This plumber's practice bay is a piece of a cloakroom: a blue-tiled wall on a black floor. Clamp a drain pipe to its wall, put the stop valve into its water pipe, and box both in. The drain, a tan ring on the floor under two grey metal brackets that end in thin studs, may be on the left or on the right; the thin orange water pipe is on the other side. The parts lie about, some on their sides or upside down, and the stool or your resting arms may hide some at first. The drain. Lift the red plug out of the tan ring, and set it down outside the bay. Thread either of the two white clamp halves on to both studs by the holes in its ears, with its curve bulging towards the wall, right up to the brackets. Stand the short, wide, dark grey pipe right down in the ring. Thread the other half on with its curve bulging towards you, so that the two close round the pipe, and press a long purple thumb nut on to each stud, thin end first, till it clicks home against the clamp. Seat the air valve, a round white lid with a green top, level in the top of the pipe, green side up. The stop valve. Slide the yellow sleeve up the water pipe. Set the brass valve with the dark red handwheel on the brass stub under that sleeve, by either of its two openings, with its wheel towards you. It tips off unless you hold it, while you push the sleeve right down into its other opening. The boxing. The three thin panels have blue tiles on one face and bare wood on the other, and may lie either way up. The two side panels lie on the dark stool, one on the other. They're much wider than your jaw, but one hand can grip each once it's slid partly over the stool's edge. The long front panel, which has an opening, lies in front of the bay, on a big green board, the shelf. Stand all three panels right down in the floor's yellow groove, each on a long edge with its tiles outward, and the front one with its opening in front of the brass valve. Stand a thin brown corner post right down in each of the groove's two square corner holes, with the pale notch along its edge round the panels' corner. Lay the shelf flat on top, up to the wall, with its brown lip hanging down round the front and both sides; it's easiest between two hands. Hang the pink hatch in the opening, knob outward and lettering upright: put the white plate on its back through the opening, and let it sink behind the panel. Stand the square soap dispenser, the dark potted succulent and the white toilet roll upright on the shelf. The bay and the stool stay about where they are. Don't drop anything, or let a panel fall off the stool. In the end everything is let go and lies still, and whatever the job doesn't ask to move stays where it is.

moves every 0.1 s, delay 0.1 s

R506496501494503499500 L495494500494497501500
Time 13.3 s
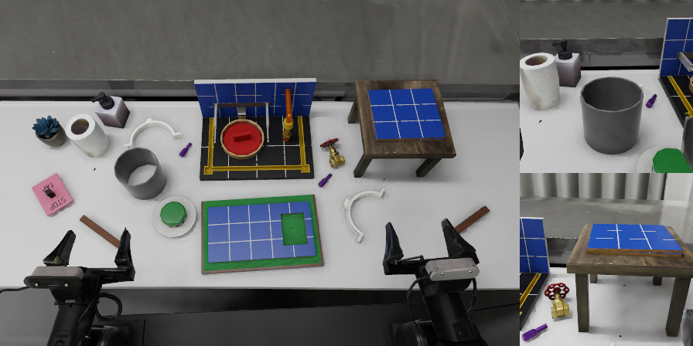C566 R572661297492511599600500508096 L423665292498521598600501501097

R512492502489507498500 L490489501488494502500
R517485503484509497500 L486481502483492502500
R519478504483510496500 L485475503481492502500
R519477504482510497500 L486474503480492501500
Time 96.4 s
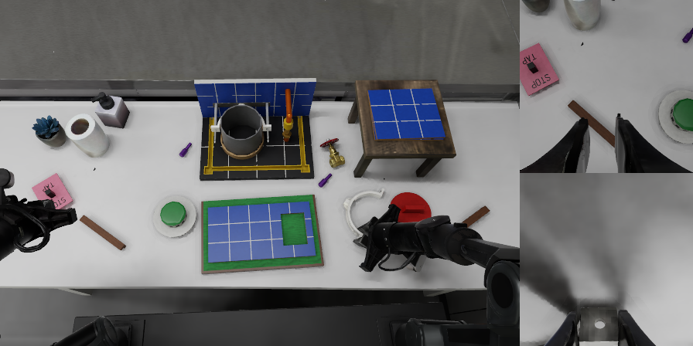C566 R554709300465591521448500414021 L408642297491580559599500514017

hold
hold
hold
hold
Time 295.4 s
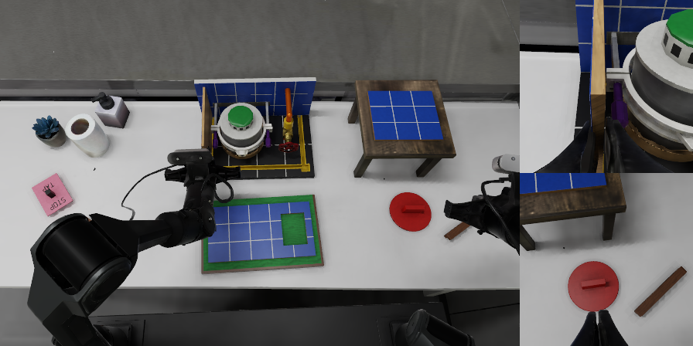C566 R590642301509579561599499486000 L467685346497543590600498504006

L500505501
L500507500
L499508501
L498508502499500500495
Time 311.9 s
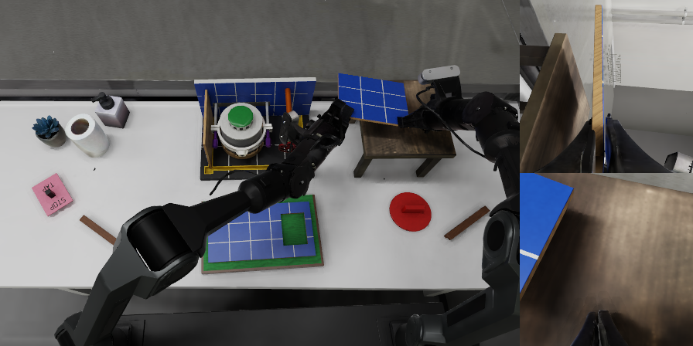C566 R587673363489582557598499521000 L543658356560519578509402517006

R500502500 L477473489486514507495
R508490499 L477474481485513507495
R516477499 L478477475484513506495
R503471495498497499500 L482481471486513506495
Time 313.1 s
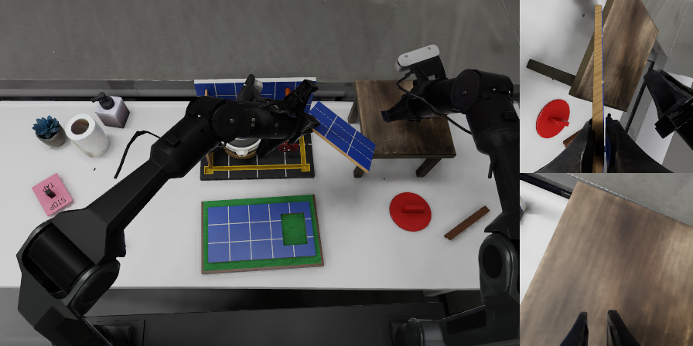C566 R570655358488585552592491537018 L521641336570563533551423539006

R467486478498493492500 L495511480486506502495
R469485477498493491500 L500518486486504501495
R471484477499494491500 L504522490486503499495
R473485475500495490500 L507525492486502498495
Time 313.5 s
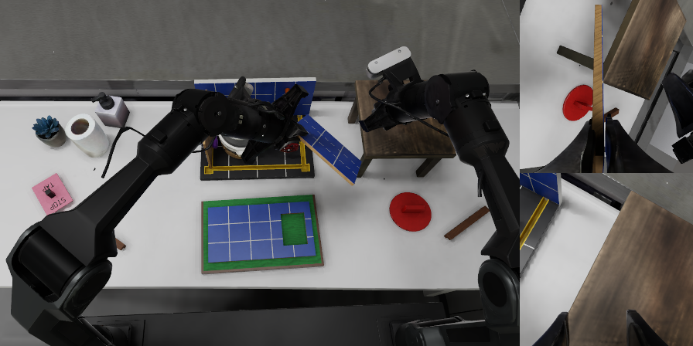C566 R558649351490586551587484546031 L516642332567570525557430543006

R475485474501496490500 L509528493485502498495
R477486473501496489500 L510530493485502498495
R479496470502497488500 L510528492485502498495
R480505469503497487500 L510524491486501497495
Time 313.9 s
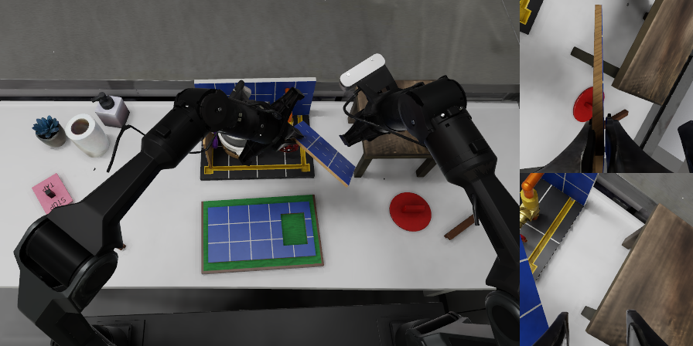C566 R548642343493585552583476550031 L515648334566572521558433546006

R482511468504497486500 L510522490487501496495
R484516469506495486500 L510520490487501496495
R485519470508494486500 L510519490487501496495
R488519476509494487500 L511518490488501496495
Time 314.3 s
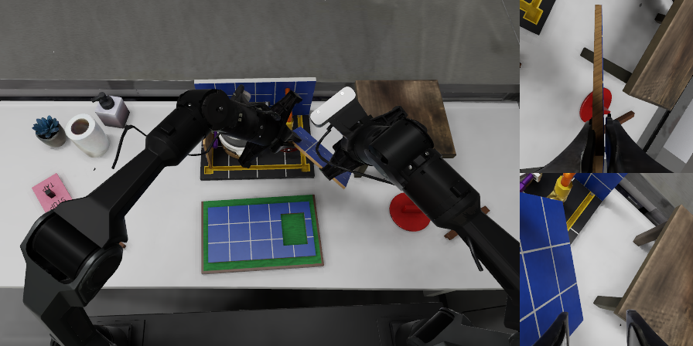C566 R539642331497582557577465554031 L515652334565573518558436549006

R488516481511493489500 L511517490488501496495
R489513485512492490500 L511517489488501496495
R491512488512492491500 L510516489488501496495
R495509494509494492500 L510514488489501496495
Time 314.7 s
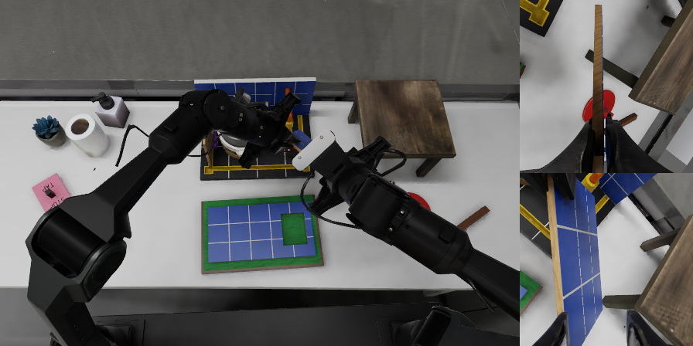C566 R533647320497575566568454557031 L514656335565574516558437552006

R496508496508495493500 L510513488489501496495
R497507497508495493500 L511513488489501496495
R498508498508495492500 L511512488489501496495
R499507500507495492500 L510512488489501496495
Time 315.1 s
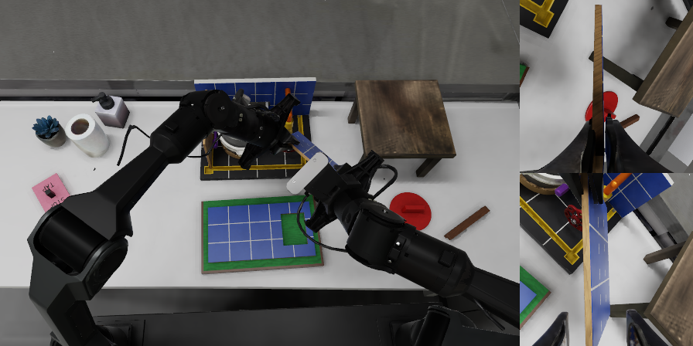C566 R530648315492571570564450558031 L514657336565575516558438553006

R499506501507496492500 L510511488489501496495
R499506501507496492500 L510511488489501495495
R500506502507497492500 L511511487489501495495
R500506502507497492500 L511511487489501496495
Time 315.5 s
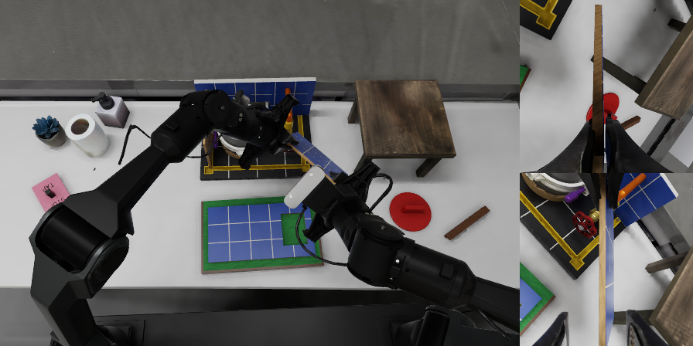C566 R528649313488568572561448559031 L514658336565575515558439553006

R502505504506498492500 L511510487489501496495
R503504506505499492500 L511509487490501496495
R504504508504500492500 L511508487490501496495
R504504508504500492500 L511507487490501496495
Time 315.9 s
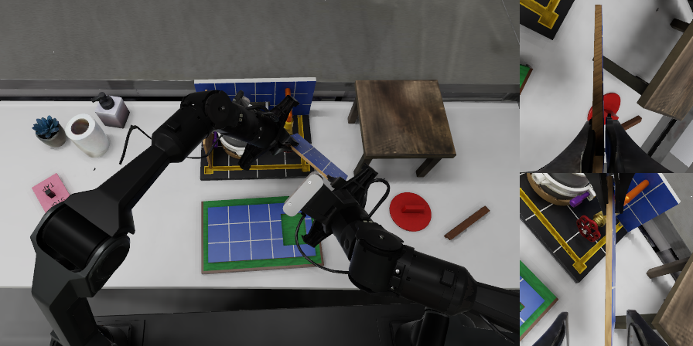C566 R527649311487567573560447559031 L514659336565575514558439554006

R505504509504500492500 L510506488491501496495
R505504509504501492500 L508503490493501496495
R504504507503501493500 L505500493496500497495
R503504505502501494500 L503499496
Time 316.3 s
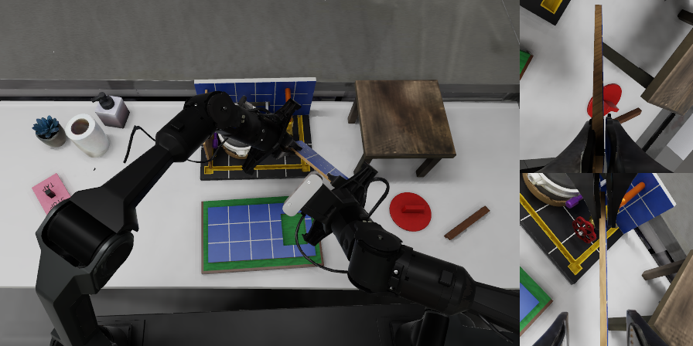C566 R527649312488565575559444558031 L516661334567574509556441558006

R504504503501501496500 L501500498
R503502501501501497500
R503501500
hold
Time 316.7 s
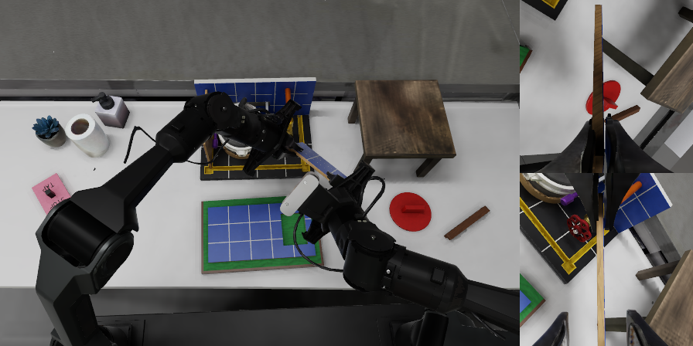C566 R527650313490564576557441557031 L516661333568573509556442559006

hold
hold
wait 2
R499508511
R499515519501500499500
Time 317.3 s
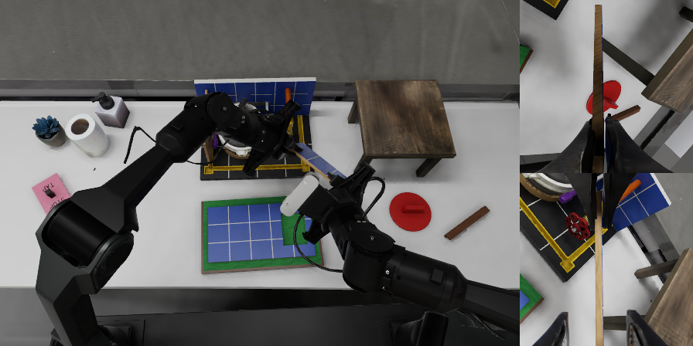C566 R528650314491564576556440557031 L516661333568573508556442559006

R499516520
R496514518
R496511517502498501500
R497510515
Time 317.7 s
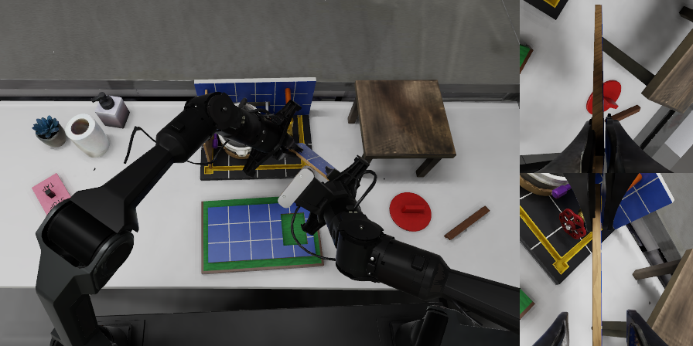C566 R528656319493564577555438556031 L516661333568573508556442559006

R498506510
R498504509
R498503508
R499504508
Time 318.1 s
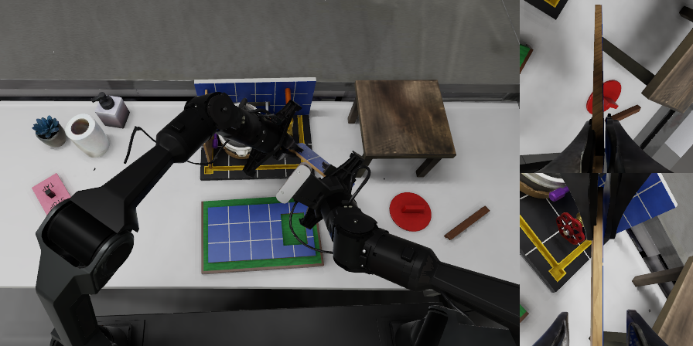C566 R528658323492563577554437556031 L516661333568573508556442559006

R499503507
R499503507
R499503507
R499502506
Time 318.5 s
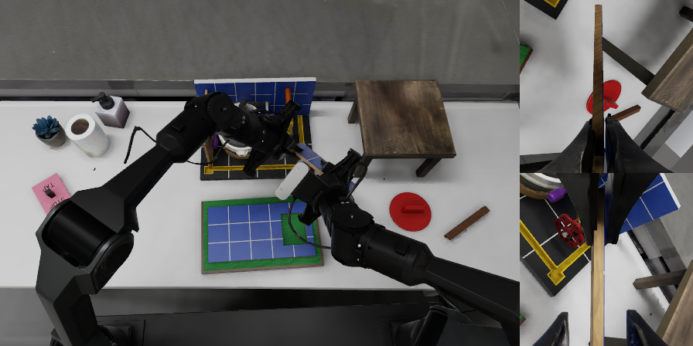C566 R527660325492563577554437556031 L516661333568573508556442559006

R499500504
R500499502
R500498501500501502468
R500498501500501502468
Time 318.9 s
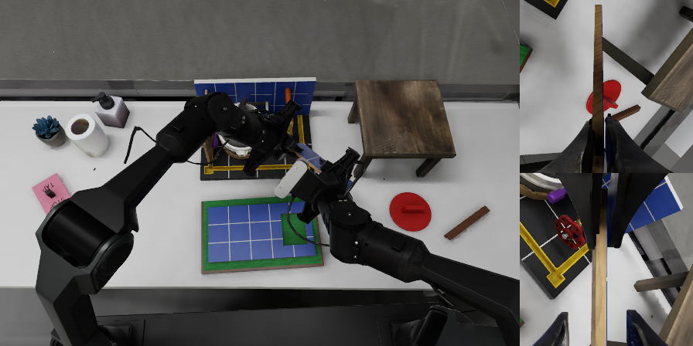C566 R527661326492563577554437556024 L516661333568573508556442559006

R500497501500501502483
R500497501500500501494
R501497501500500500495
R501497501500499500495
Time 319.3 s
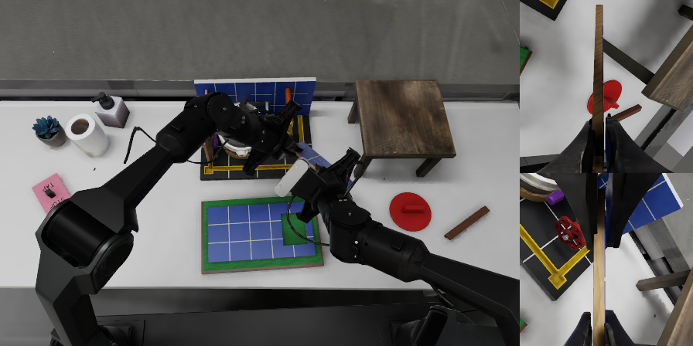C566 R527661326492563577556439556006 L516661333568573509557441557006

R500498500
R500498500
R500498500
R500498500
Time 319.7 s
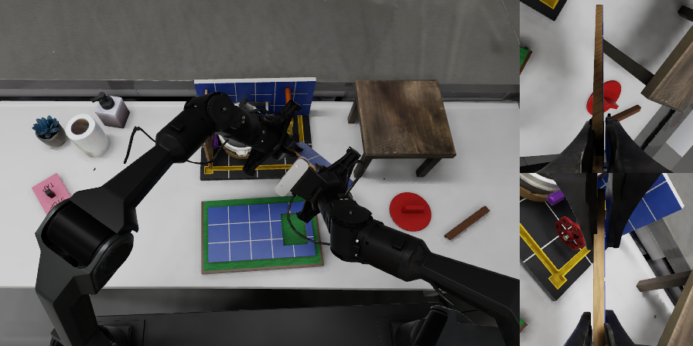C566 R527661326492563577555439556006 L516661333568573509556441558006

hold
hold
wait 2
L500500500499500500516
L500500500499500500516
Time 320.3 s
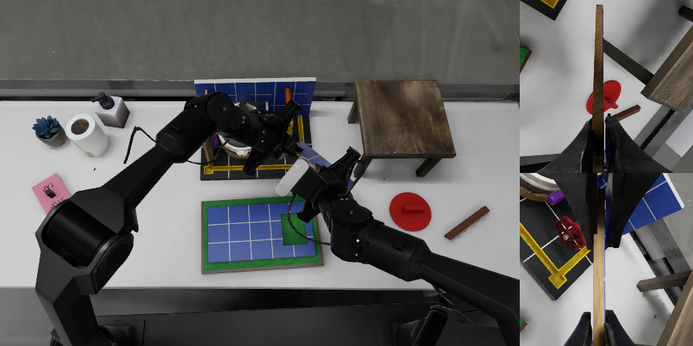C566 R527661326492563577555439557006 L517661333568573509556441559007

L500500500500501500511
L499500501503502501500
L499501502503502501500
L499501502503502501500
hold
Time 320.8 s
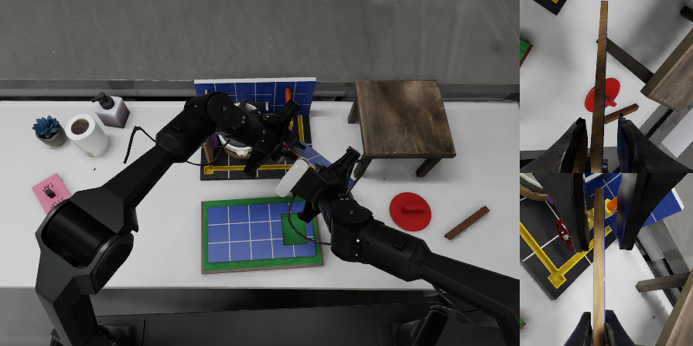C566 R527661326491563577554438557006 L517661333568573508555443561020

hold
L492494501
L485486500
L475478500502500501500
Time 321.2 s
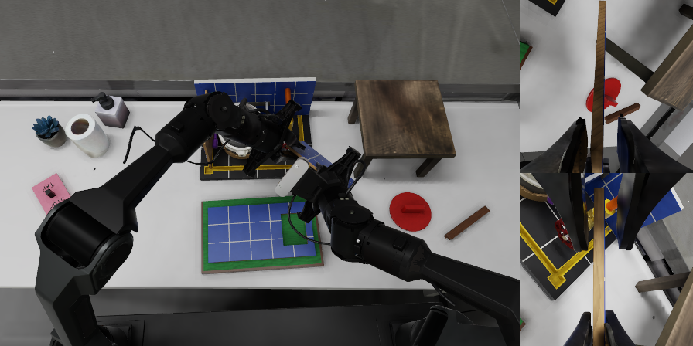C566 R527661326491563577554438557006 L516660333568573508556442559020

L466475501503500502500
L466479502503500502500
R501499504499504502495 L462486505505500504500
R501498508498507504495 L459492507507500505500
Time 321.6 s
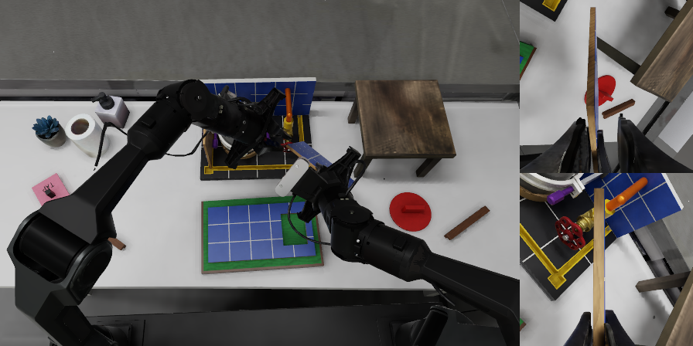C566 R527661326491563577555438556006 L507650333568573511556439556020

R501498511496509506495 L456495509509500506500
R503503508496507504495 L469499507506500504500
R504505509495508504495 L468500506506500505500
R504504512494510505495 L464500506507500506500
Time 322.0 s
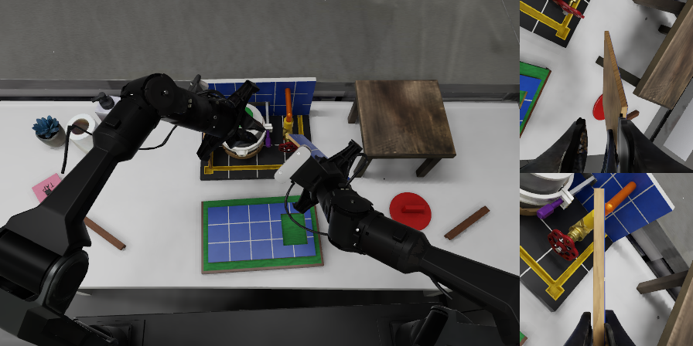C566 R526658329492563577563444553006 L496646335565574518559436549020

R504503515493512506495 L456499506509500507500
R503504510494509504495 L467502506506500506500
R503504510494508504495 L467503504506500506500
R503504512494509506495 L463503503506500507500
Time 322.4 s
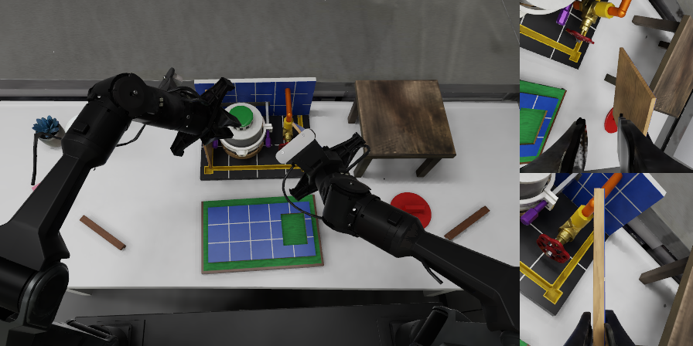C566 R528658333497567574573451548006 L485643336561575525563435542020

R502502515494510508495 L456502502508500509500
R501503510495507505495 L467504503505499507500
R501504510495507506495 L467505501505500508500
R501505512495508507495 L463506500506500509500
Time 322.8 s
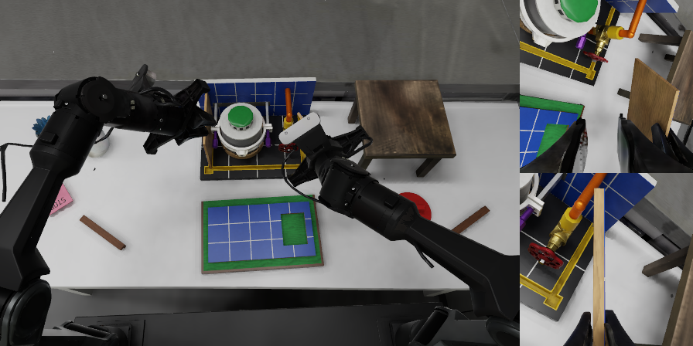C566 R528658337499570572580458542006 L474640335557576532567435536020

R500504515495509509495 L455505499508500510500
R499504511496506507495 L467507501505499508500
R499506511496507508495 L467508499504500508500
R500508513496509509495 L463509497505500510500
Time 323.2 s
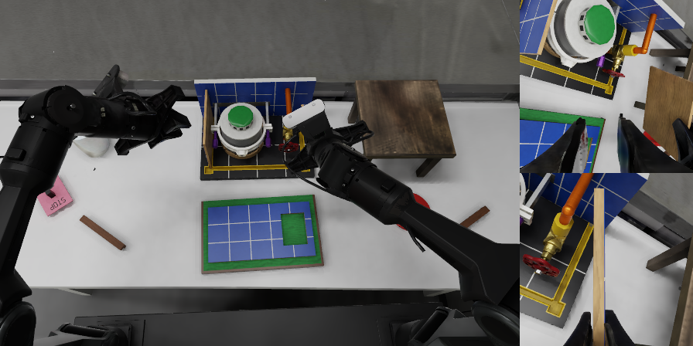C566 R529658341500573568587465536006 L463638333551577539572437530020

R500509517495510511495 L455509495506500512500
R499507512496507509495 L467509498504499509500
R499507512497507509495 L467511496503499510500
R499508514497508511495 L463512494503499511500
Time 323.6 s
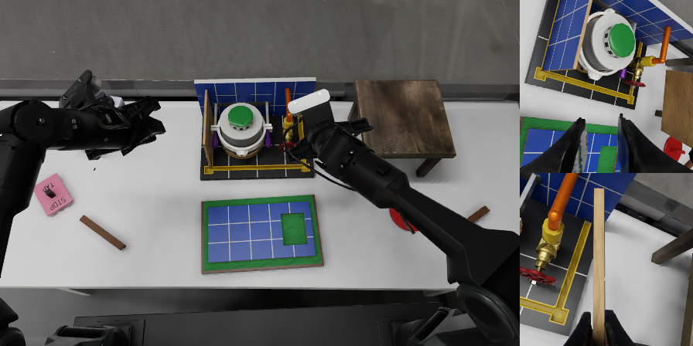C566 R530661345502576564592474528006 L452636330544578545578442524020

R499509518497510513495 L456511491505500513500
R497506514499507511495 L467512496502500510500
R495504513500506510495 L468513494502500511500
R495503515500506511495 L464515491502499513500
